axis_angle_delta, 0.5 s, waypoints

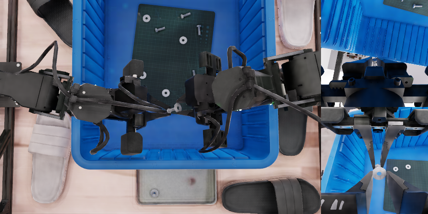R -79 -39 241, -14 72 -68, 98 2 -18, 20. L -85 -2 213, -8 -90 -44, 98 0 -18, 10. Camera -118 -7 861, 6 2 -100, 0 -100 -2

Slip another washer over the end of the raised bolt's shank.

right position: 0.0 0.3 -0.3; rotation: 0.93 -0.36 0.10 0.1; gripper: 0.0
left position: 0.0 0.0 0.0; rotation: -0.26 -0.22 -0.94 0.5; gripper: 0.0
